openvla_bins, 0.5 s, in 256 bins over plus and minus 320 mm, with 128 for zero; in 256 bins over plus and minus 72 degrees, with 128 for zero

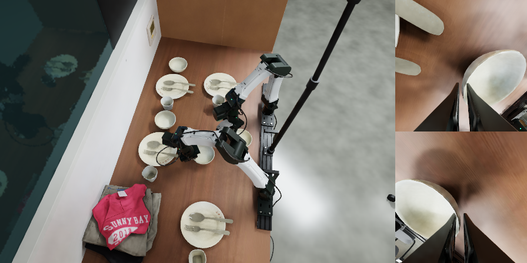R 197 0 1428, 14 68 72, -58 -54 62, 15. L -26 134 1343, 23 43 87, 90 -43 -2, 16. Camera 1252, 0 -53 -85

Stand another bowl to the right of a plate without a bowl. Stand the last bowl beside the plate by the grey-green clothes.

123 124 117 124 124 131 0 125 120 119 132 123 131 0
